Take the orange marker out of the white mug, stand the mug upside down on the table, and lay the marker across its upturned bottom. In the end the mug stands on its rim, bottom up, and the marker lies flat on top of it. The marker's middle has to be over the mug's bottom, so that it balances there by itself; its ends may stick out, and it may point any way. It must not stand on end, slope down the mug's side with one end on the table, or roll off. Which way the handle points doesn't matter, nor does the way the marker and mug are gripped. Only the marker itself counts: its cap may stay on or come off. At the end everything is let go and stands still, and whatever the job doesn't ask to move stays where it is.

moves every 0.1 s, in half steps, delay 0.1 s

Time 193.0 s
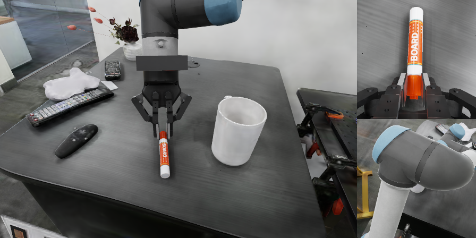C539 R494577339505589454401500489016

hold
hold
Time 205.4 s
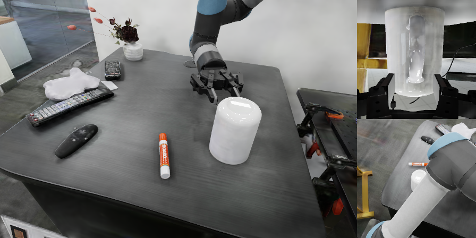C539 R529560351512508401599498512043

R447444493582454492500
R435450466594448493500
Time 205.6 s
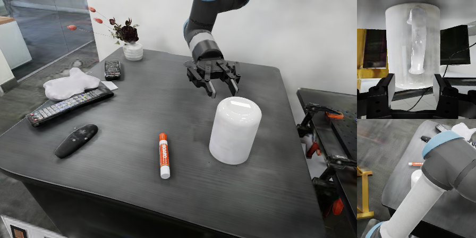C539 R527556354520521404598494520043

R422458443606452498500
R415462428613456504500
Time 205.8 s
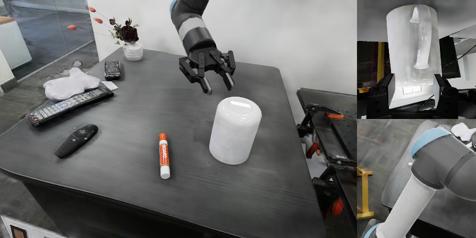C539 R524554352531538413595487528043

R408468418616470515500
R404470415619478525500
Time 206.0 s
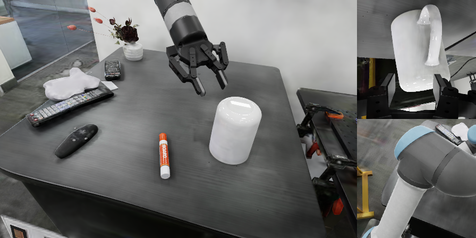C539 R519552348539556427592480534043

R399494411616494539500
R397514407615506552500
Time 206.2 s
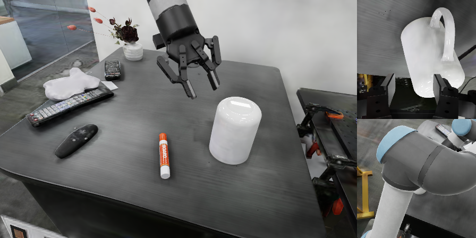C539 R513551344541574446591475534043

R399542409602518561500
R403562413591524566500
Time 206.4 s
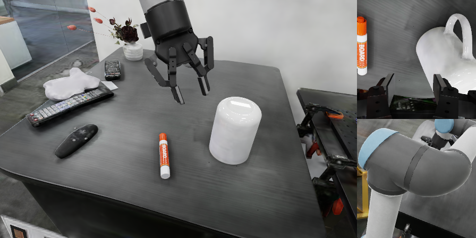C539 R509551340536585461592475530043

R423560427568524560500
R440552441549522552500
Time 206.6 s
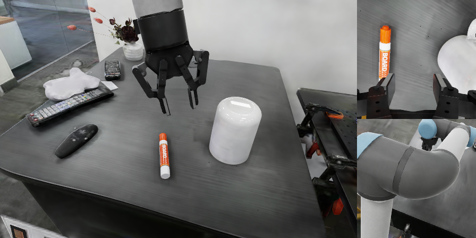C539 R501556334520597483597484520043

R462534459531516535500
R479520474518510522500
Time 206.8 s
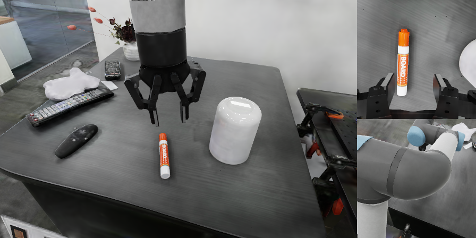C539 R497560330508600494599493514043

R490508483509506513500
R497502490505502506500
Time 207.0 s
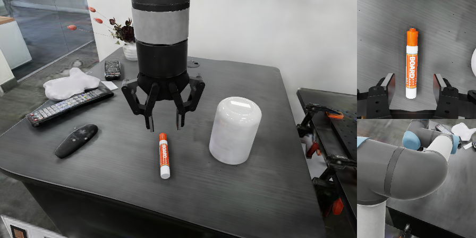C539 R495561329502600498599498511043

R499500492
R501498494
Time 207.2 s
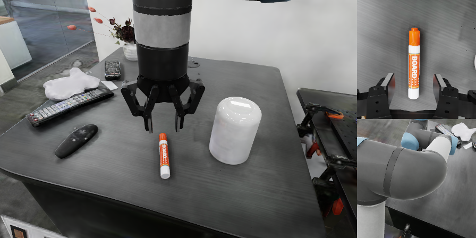C539 R495562328501600499599500510043

R502498496
hold
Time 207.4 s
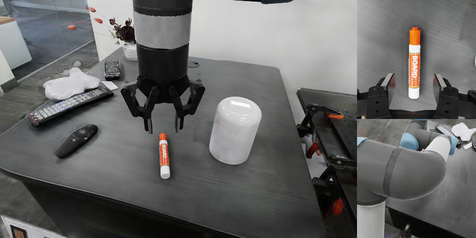C539 R495562328500600500599500510043

hold
hold
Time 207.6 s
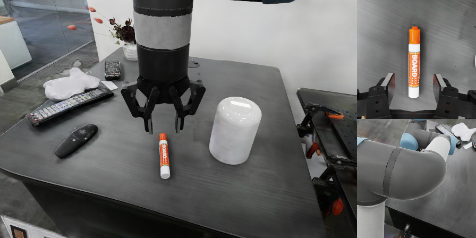C539 R495562327500600500599500510043

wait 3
R500512502500500500495
R498522502500500500495
R498550502500498500494
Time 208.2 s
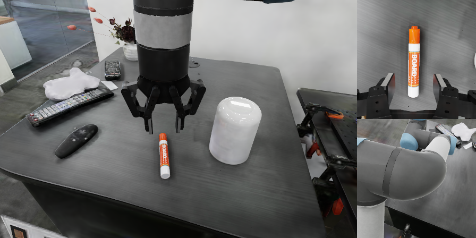C539 R495562327500600500599500511043

R500574502
R500592502
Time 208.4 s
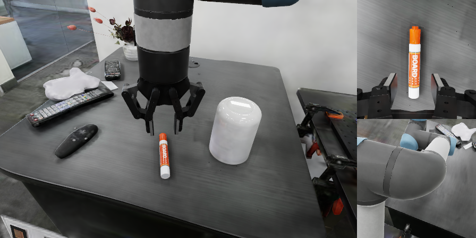C539 R495562327500600500599500511038

R500602502
R500590502
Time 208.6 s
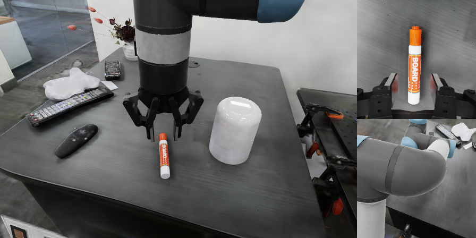C539 R495567327500600500599500511037

R502576502
R502556502
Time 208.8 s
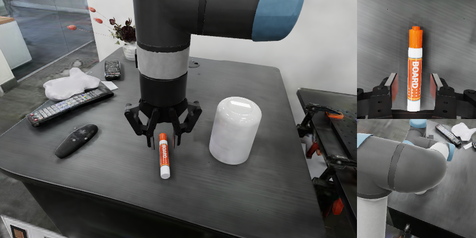C539 R495572327500600500599500512037

R502540502
R502528502
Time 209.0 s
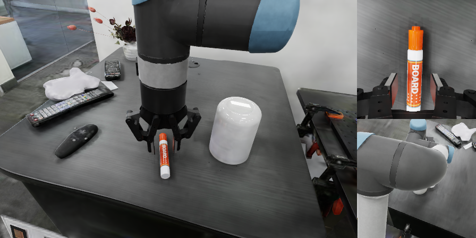C539 R495576327500600500599500512037

R502520502
R502514502500498500463
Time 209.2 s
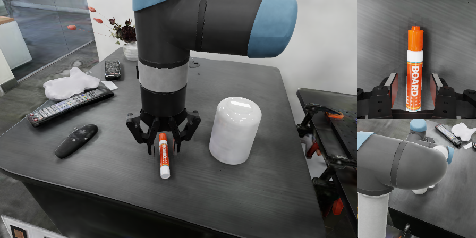C539 R495577327500600500599500512037

R502510502500498500463
R500508502500500500463
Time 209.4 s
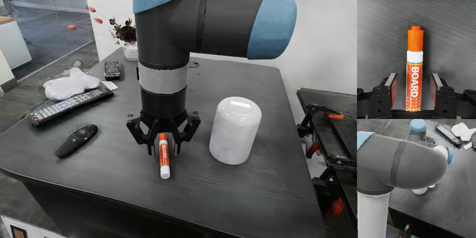C539 R495578327500600500599500512037

R500506502
R500504502500500498478
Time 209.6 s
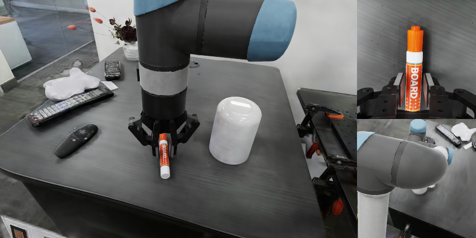C539 R495579327500600500599500512020

R502500502500500498483
R502500502500500498483
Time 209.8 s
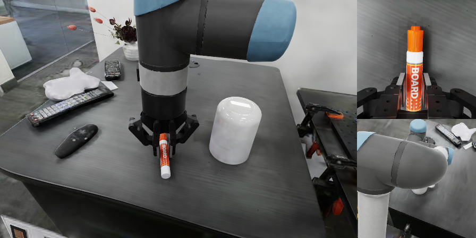C539 R495579327500600500599500512017

R502500502500500498483
hold
R502490502
R502482502
R510452503
R516424502
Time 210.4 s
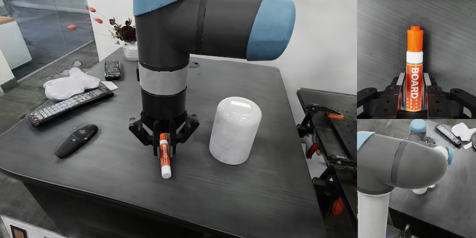C539 R495579328500600500599500512017

R533382507
R547350510
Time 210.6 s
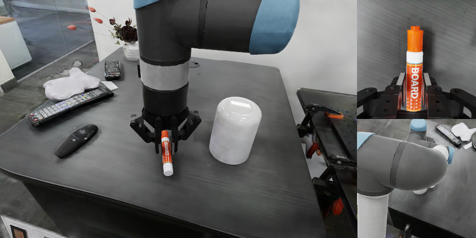C539 R496577328501600500599499512017

R572332513500498502490
R590322516
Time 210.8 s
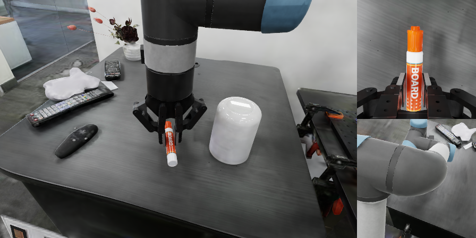C539 R498570328501600500599499512017

R614340519
R635360524500496502490
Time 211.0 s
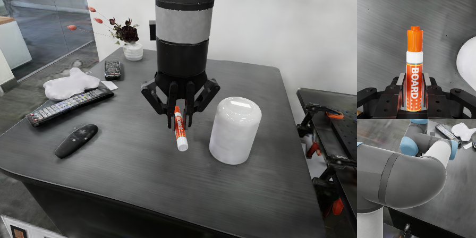C539 R504558329501600500599499513017

R643402525
R647438524500500502490
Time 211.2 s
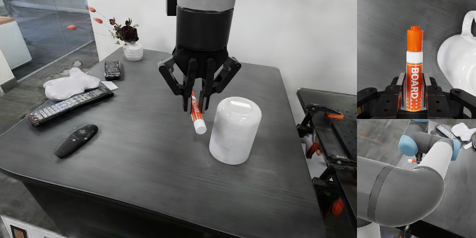C539 R509551330501600500599499513017

R626474520
R604500516500504502490
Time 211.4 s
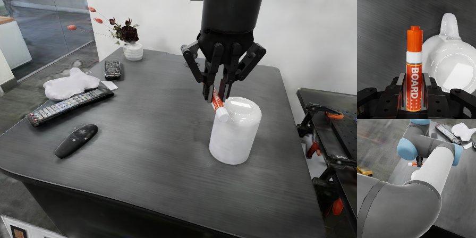C539 R518546332501600500599499514017

R571512511
R545516506
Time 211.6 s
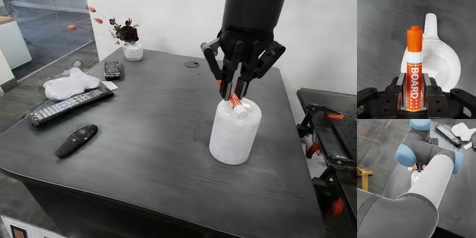C539 R526545333501600500599499514017

R524514504
R512510501
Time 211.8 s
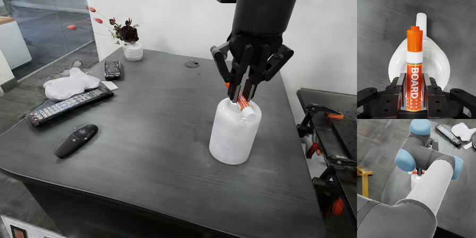C539 R530547334501600500599499513017

R506504499
hold
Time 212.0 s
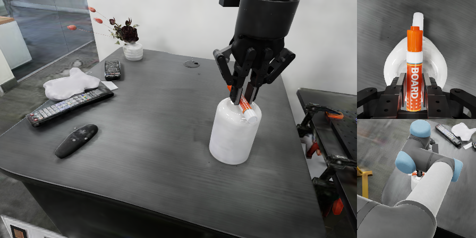C539 R531548334501600500599499513017

R500496500
R500494500
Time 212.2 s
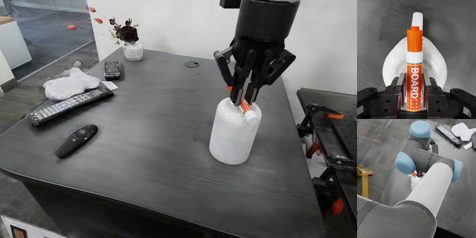C539 R531548334500600500599500513017

R500494500
R500494500
R500496500
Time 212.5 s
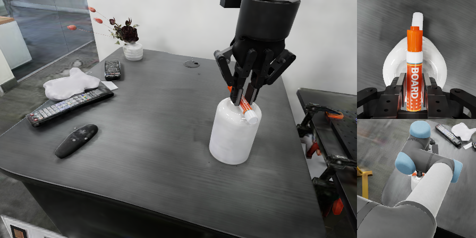C539 R531548334500600500599500513017

hold
hold
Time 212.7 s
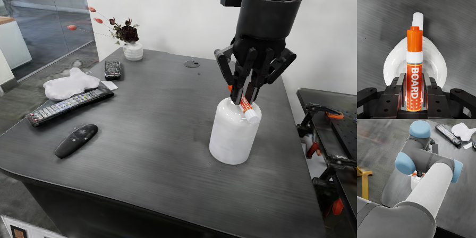C539 R531548334500600500599500513017

hold
hold
R500500500500500498518
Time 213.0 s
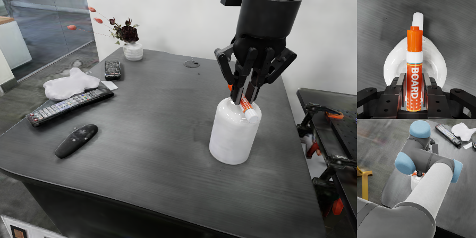C539 R531547334500600500599500512017

R500498500500500498518
R500498500500500500518
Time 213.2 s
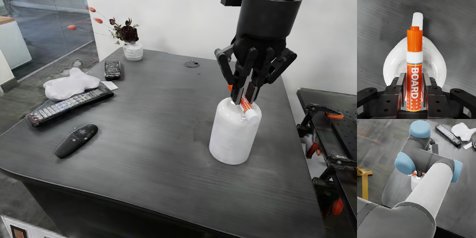C539 R531548334500600500599500512017

R498498500500500500518
R498490500500500500518
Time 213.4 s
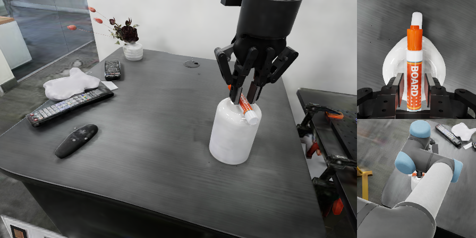C539 R531547334500600500599500512030

R498482500500500500506
R498454500500500500524
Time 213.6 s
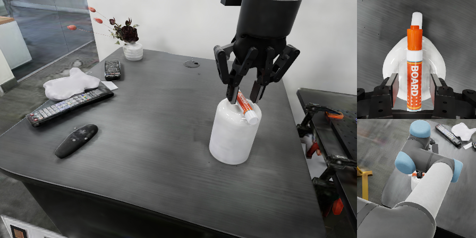C539 R531547334500600500599500512035

R498426500500500500524
R500400500500500502537
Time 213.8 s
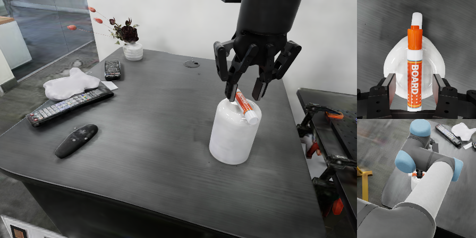C539 R531546334501600500599499512041

R500382500500500502536
R500390500500500502530
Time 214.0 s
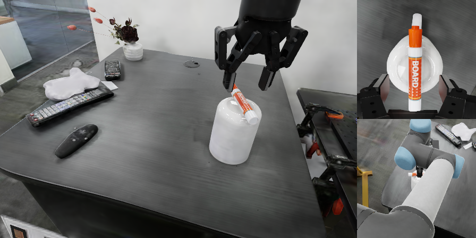C539 R531540334501600500599499512057

R500404500500500500526
R500432500500500500512
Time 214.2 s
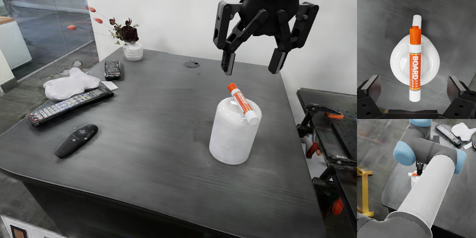C539 R531533334500600500599500512075

R500458500500500500507
R500476500
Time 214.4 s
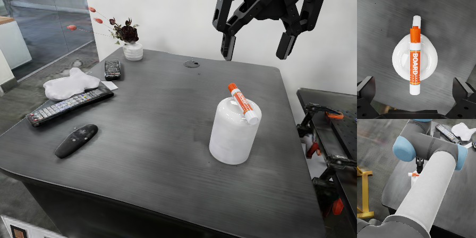C539 R531529334501600500599500512084

R500488500
R500492500
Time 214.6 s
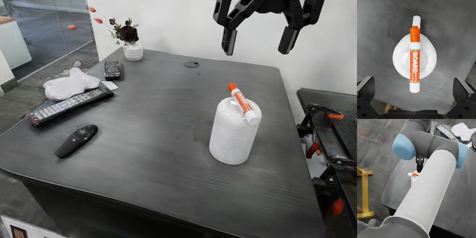C539 R531527334501600500599499512085

R500494500
hold
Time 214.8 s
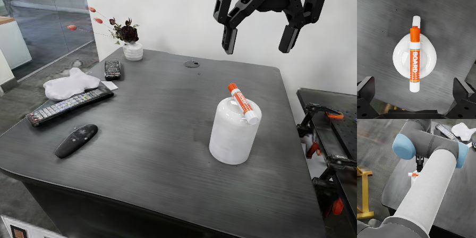C539 R531527334501600500599499512085

hold
hold
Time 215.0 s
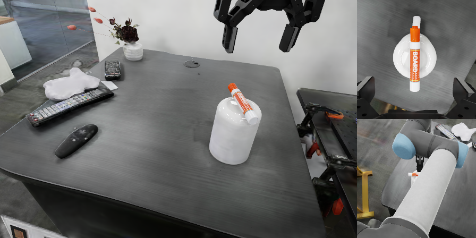C539 R531526334500600500599500512085

hold
hold
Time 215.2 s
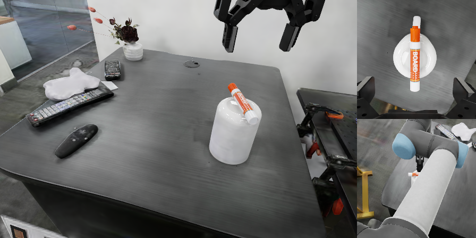C539 R531526334500600500599500512085

hold
hold
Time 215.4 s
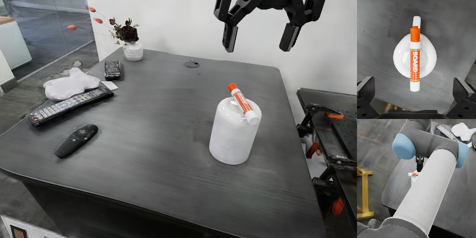C539 R531526334500600500599500512085

hold
hold
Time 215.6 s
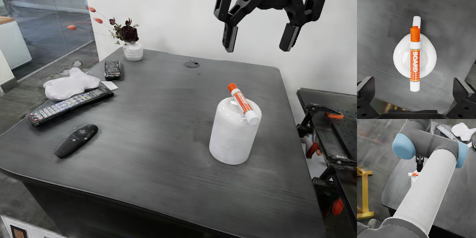C539 R531526334500600500599500512085

hold
hold
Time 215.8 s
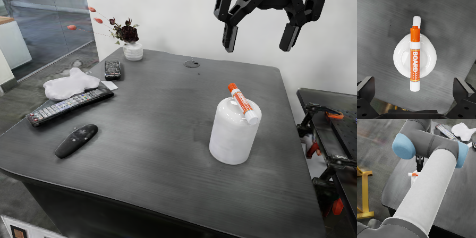C539 R531526334500600500599500512085

hold
hold
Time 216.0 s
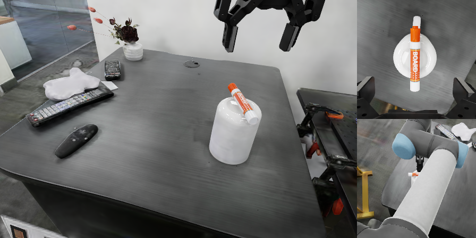C539 R531526334500600500599500512085

hold
hold
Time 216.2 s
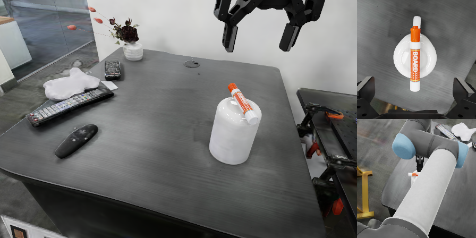C539 R531526334500600500599500512085

done
